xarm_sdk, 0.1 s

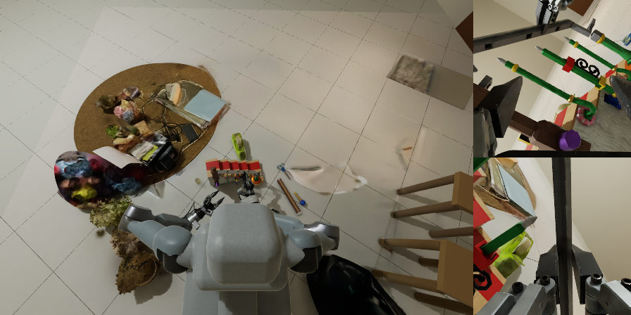R 429 -40 304, 96 25 -7, 19 -47 86, 13. L 305 105 242, 67 -74 9, -32 -39 -86, 80. Camera 27 25 1453, 41 -1 -91, 0 -100 2
right.set_servo_cartesian([429.5, -40.2, 304.5, 94.7, -30.0, 102.4])
right.set_gripper_position(109)
left.set_servo_cartesian([305.4, 104.6, 241.8, -84.0, -29.7, -141.0])
left.set_gripper_position(668)

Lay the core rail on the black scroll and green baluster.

right.set_servo_cartesian([442.9, -31.0, 308.0, 89.7, -30.8, 101.3])
right.set_gripper_position(0)
left.set_servo_cartesian([305.4, 104.3, 241.8, -84.0, -29.7, -141.0])
left.set_gripper_position(675)
